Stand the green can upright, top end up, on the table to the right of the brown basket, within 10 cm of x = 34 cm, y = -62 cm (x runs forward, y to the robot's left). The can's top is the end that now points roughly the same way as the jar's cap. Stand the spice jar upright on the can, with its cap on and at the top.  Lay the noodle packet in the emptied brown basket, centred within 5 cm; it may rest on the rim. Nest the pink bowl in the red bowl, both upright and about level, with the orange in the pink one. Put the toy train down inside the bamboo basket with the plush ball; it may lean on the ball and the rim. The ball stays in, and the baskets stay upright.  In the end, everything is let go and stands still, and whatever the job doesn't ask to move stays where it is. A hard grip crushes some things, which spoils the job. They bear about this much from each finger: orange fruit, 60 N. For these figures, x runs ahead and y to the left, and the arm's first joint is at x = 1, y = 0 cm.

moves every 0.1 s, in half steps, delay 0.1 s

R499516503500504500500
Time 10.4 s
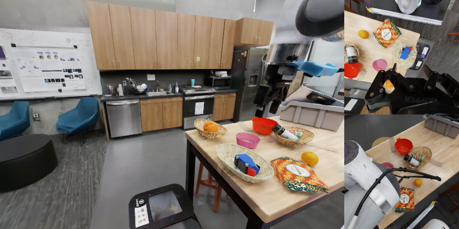C519 R577542360493600504415497448089e641474253

R496532505499508498500
R491574512498522497495
R483610519497532495495
R482640524496540493492
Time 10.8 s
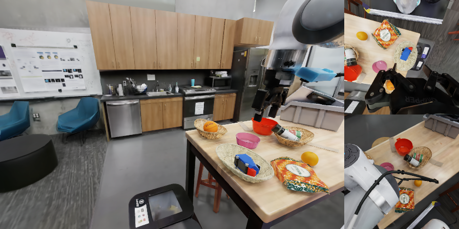C519 R576549361495600503411497454083e639472255

R481656527493544492500
R483644526494542494494
R485628525495540496500
R487592521496532498500
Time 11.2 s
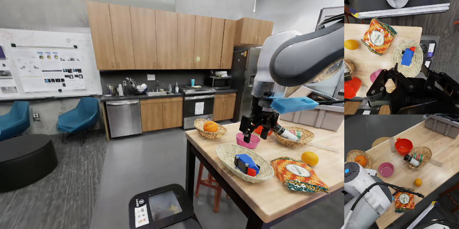C519 R574571363499600501404500472077e631466263

R489564518497524499500
R492534514498516501500
R493514511501510502500
R496502509501508502500
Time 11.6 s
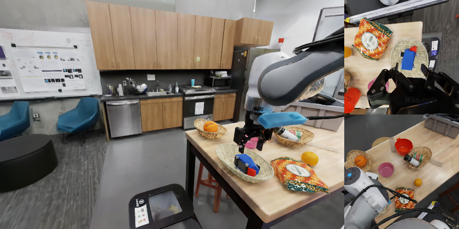C519 R573580365501600499402500480077e626463270

R496496509503506501500
R496496509
R496496509
R497496506
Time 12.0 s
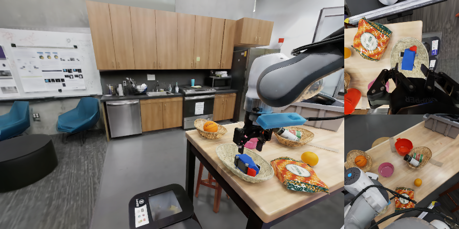C519 R573580365501600499402501481077e626463271

R499496505
R498496504
hold
hold
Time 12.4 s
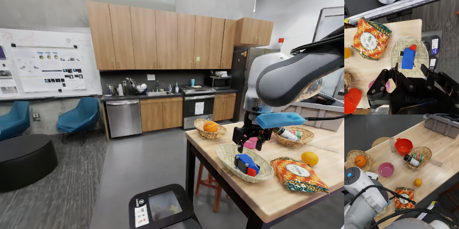C519 R573579366500600500402500482077e625463271

hold
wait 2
R502528499500502500500
R502550499500504500500
R503568498498506501500
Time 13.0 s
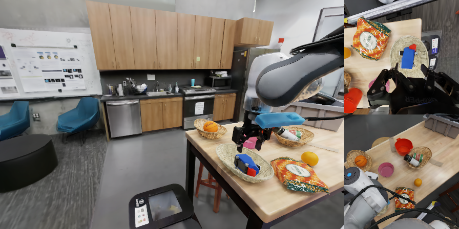C519 R572581366500600501401500483077e624462272

R506570494497506499500
R506562494
R504552495
R502542496
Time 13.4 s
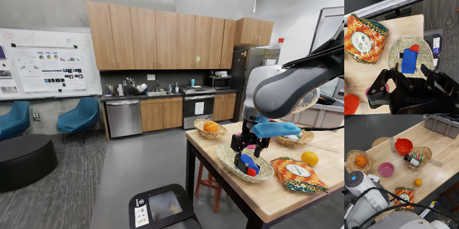C519 R573589366500600500401500486077e621461278

R502534496
R502530496
R504526495
R504524495
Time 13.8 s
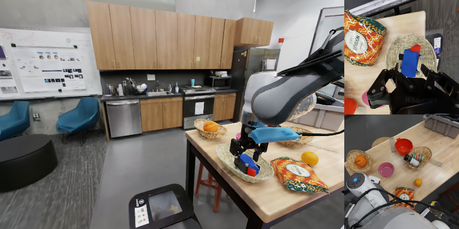C519 R572593366500600499401500486077e620460282

R506526494
R506524494
R506518494
R506514494
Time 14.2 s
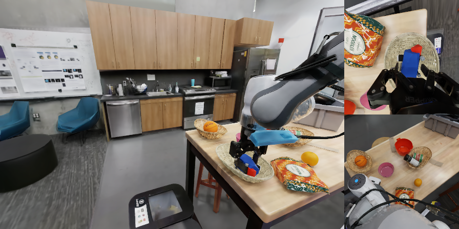C519 R572596366500600499401500486077e619460283

R504508495502500499460
R504506495502500499460
R504506495502500499460
R507506496502500499460
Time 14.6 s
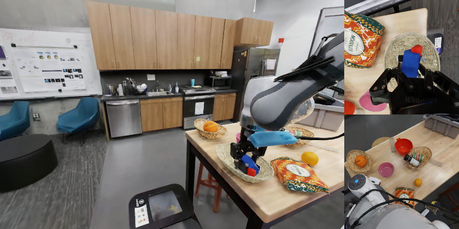C519 R572596366500600499401500486056e618460284

R505504497502498499460
R505504497500498500460
R505504497500498500460
R505504497
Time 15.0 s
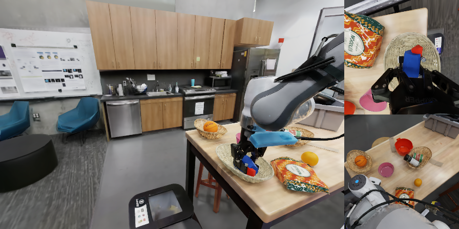C519 R572596366500600500401500486056e619460282

R505504497
R505504497
R505504497
R505504497
R505504497
R505504497
R505504497
R505504497
R505504497
R505504497
R505504497
R505488497
R505470497
R505424497
R505380497
R503362512503486498490
R498360529508472498490
R497398550512450493490
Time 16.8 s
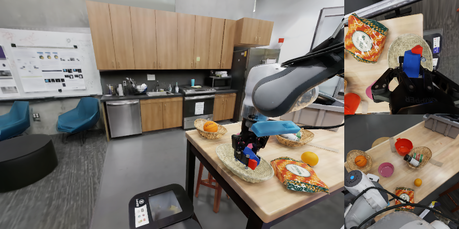C519 R572582368500600502402500482056e622462275

R496436569512434489490
R494466582513424486490
R489482592512418484490
R483488602514416485490
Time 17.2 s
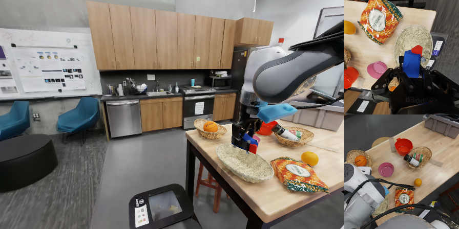C519 R572574378503599512413509451056e623462275

R479490607514414485490
R478490610515414487490
R476490611517414486490
R476488611517414486490
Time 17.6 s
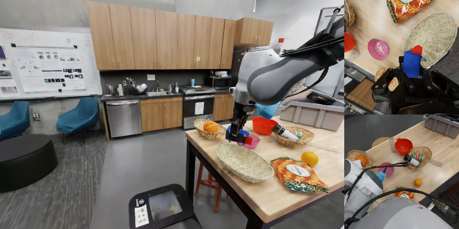C519 R569573392502597523441520422056e621460284

R476488611519414485490
R477488613519414485490
R479488612520414484490
R480488613519414482490
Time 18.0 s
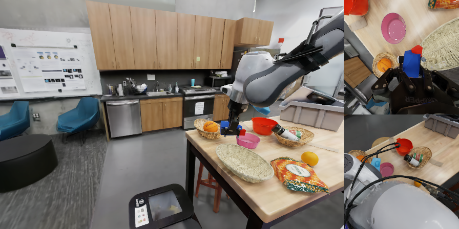C519 R567572406497595532480531407056e619460293

R480488613519414482490
R478488614520414484490
R476488614520416484490
R477490604518424487490
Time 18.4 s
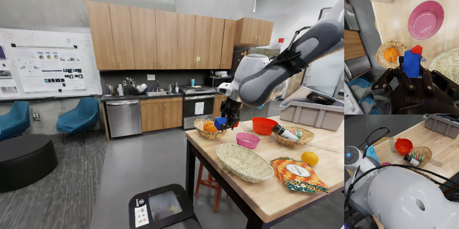C519 R565571420488591539522541411056e616460302

R476490595516432488490
R479490575513448490490
R481490559511460491490
R484490540508476493490
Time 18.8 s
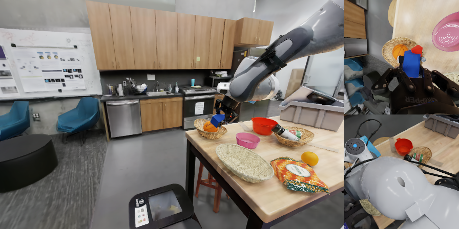C519 R563571430481590540547544424056e613462309

R487490526505484497490
R490488519503490498490
R493488516502494499490
R493488516
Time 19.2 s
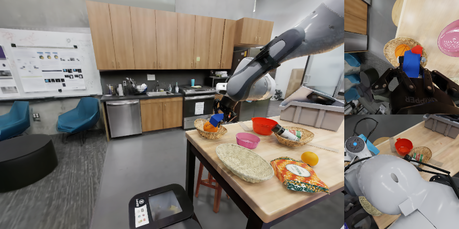C519 R562571432481589540551544426056e612462311

R492488514
R494492513
R497496506
hold
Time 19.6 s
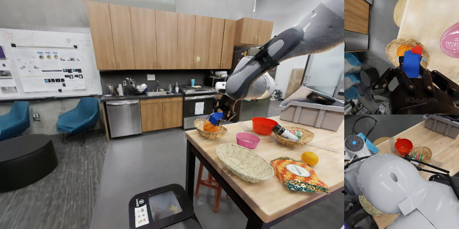C519 R562570434480589541552545428056e612462312

hold
hold
hold
hold
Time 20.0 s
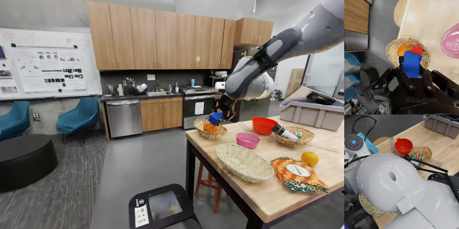C519 R562570434480589541553545428056e612462312

hold
hold
R498524497499504498490
R495546496501506497490
R494560497500510496490
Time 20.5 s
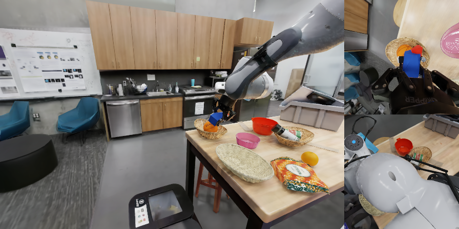C519 R562572433481590540553544427056e611463313

R492562498502510496490
R493556500505508497490
R494546501506504499490
R497536499504504500490
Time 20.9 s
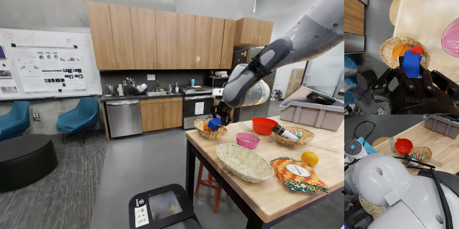C519 R561580433484591539551541425056e608464317

R497528499505502501490
R497524499505502501490
R497518499505502501490
R496520498506502503490
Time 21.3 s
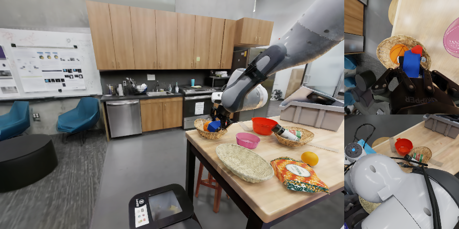C519 R561584434485591539552541425056e606465319

R496520498506504503490
R498518497505504504490
R498514497504504502490
R499512494
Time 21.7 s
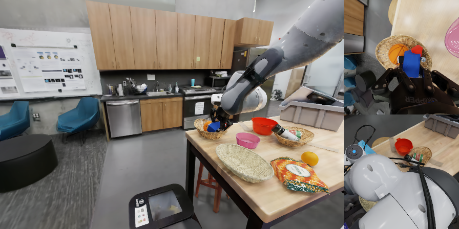C519 R561585434485591540552541425056e605466320

R499510494504502502514
R499510494504502502510
R499510494504502502510
R499510494504502502505
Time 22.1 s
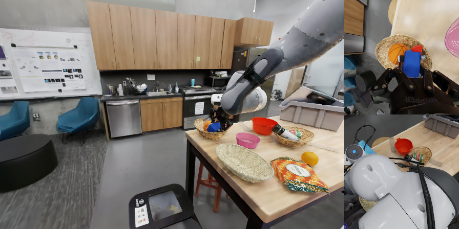C519 R561586434485590540552542425066e605466321

R500508496
R501504497
hold
hold
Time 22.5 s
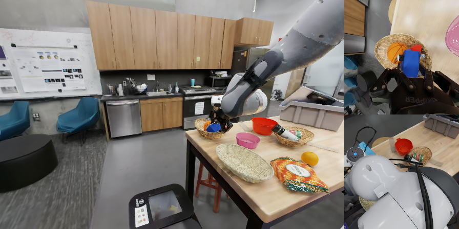C519 R560587433484590541550543425066e605466321

hold
hold
hold
hold
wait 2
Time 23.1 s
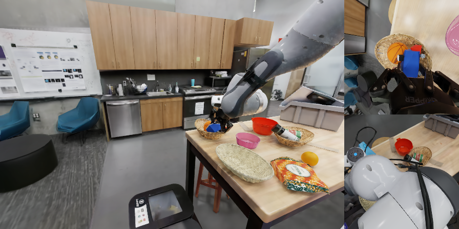C519 R560587433484590541550543425066e605466321

hold
R503486494
R506474490
R513444474
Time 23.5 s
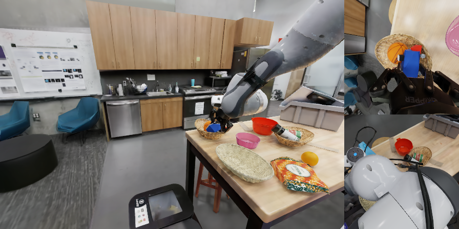C519 R560586433485590542550543425066e605465320

R519420457
R535422441494516501500
R545432430490532503500
R560464424487552505491
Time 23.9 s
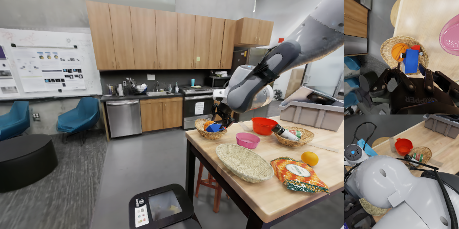C519 R563576430486589543546544423066e611463313

R569494423485568506491
R570514425483578507488
R572522428483582507495
R569522432483584507491
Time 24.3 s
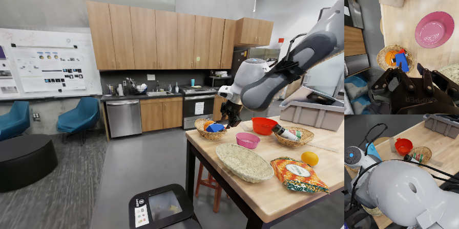C519 R572576420498592540512540409051e616460304

R570520434483586507495
R571518436483586507491
R571518436485586506495
R563514441487576505492
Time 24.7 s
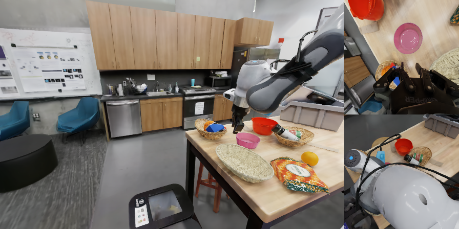C519 R582579412509595531470532410041e618460300

R556512445487568505500
R541508455489550504495
R527506463490538503500
R513502471492522502500
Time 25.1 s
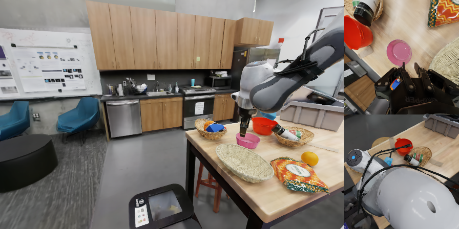C519 R589581407516596524445529422037e618460298

R505500476492514502500
R501500481494508501500
R500498484494504501500
R500498484494504501500
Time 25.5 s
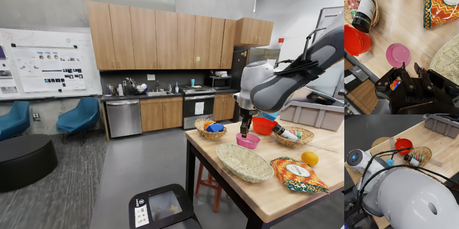C519 R590582406517596523441528424037e618460297

R500498484494504501500
R499498487
R499498491
R500498496
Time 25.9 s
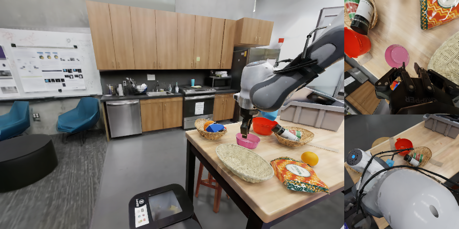C519 R590581404517596521439527425037e619460297

hold
hold
hold
hold
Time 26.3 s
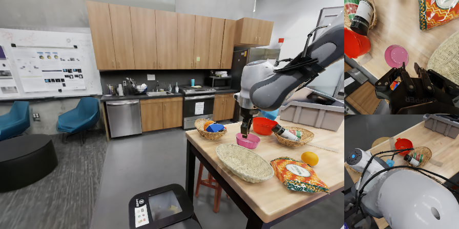C519 R590581404516597520439526425037e619460296

hold
hold
R506526506
R508546509
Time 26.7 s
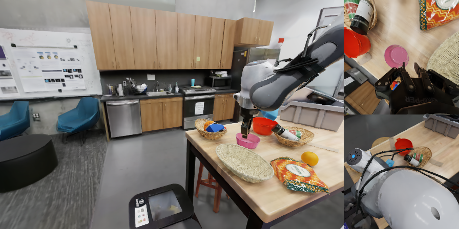C519 R590582404517597520440526424037e618460297

R510560513
R507558519
R507556524
R505548525
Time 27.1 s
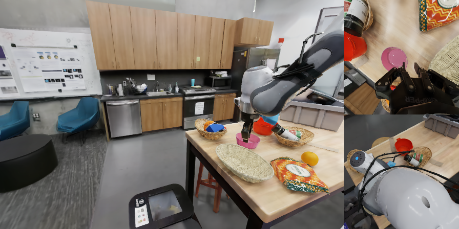C519 R591588403516597518440524424037e617460300

R505542525
R504536523
R503532521
R501528522
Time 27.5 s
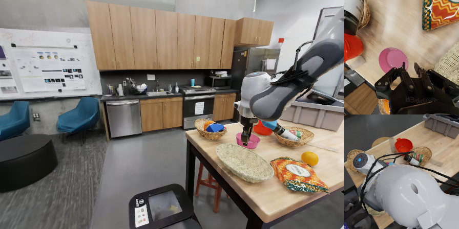C519 R592593404516597518440524423037e616461304

R500526521507500500500
R500528521507500500500
R502526520
R501522518
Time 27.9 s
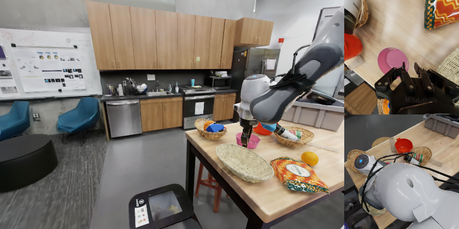C519 R592595405516597519441524423037e615461307

R500516516
R500512516504502500463
R499510514504502500463
R500510516504502500465
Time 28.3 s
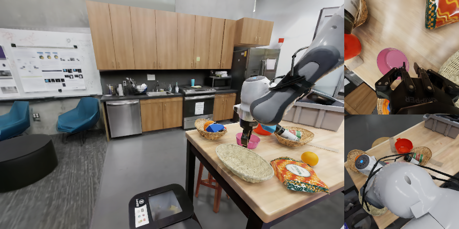C519 R593596405516597519441525423025e615461308

R499508514504502500475
R497506511503502501485
R498504508502500499495
R499502505
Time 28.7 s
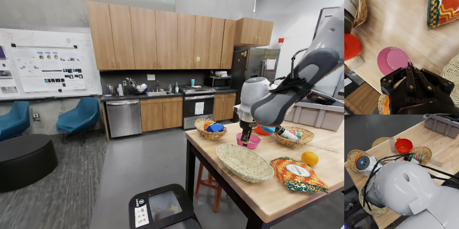C519 R593597406516597520440526424003e615461309

R499502505
R498502504
hold
hold
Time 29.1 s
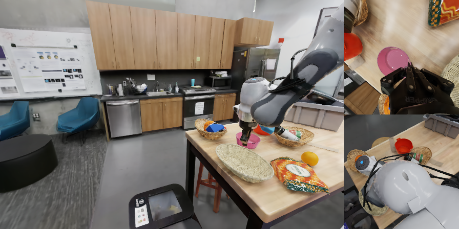C519 R593597407516596521440526424003e614461309

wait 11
R499484498
R499466498
R501420497
R503372498
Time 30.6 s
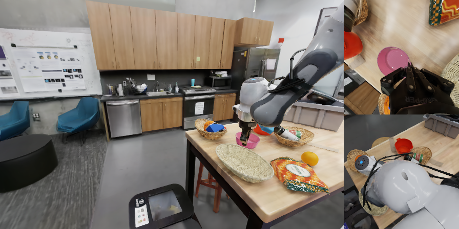C519 R592596407517596521441527424003e615461308

R531354521499506503496
R556354541499512503496
R590388568498518504496
R608420587496522505496
